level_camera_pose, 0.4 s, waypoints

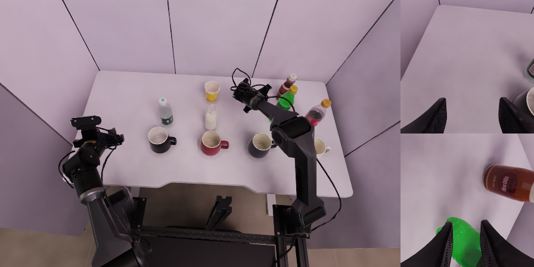R 292 821 586, 57 74 35, 62 -67 42, 24. L -303 681 352, -11 66 74, 99 1 14, 49. Camera 925, 2 89 46, 100 -2 0
R573705396557574535562433542024 L424670338489566574599501514049

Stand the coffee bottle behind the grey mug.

R588685412535583543588456514080 L424670338489566574599501514050
